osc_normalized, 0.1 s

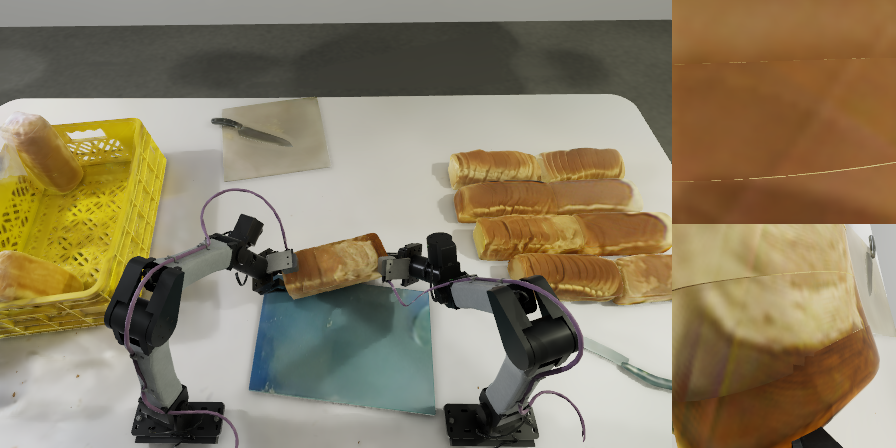R 386 -138 93, 53 70 -47, 69 -3 73, 4. L 336 137 49, 1 -57 -82, -99 -14 8, 50. Camera -91 -23 1002, 54 2 -84, 1 -100 -2

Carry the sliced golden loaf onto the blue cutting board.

[-0.124, 0.006, 0.024, 0.029, 0.006, -0.055, 0.90, -0.091, 0.011, 0.002, -0.012, 0.012, -0.053, -0.11]
